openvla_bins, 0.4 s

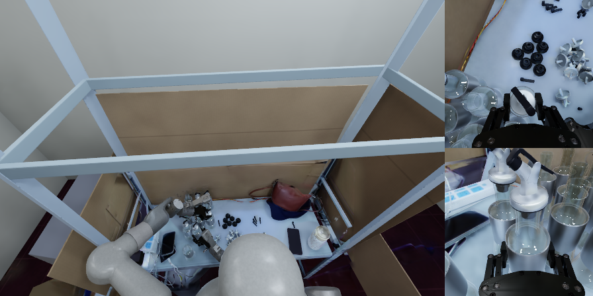R -146 508 1132, -69 -28 67, 70 -51 50, 53. L -86 389 1131, 62 33 71, 39 65 -65, 33. Camera 1229, -2 -71 -71

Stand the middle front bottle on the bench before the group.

128 128 128 128 128 128 44 128 129 128 127 127 128 199
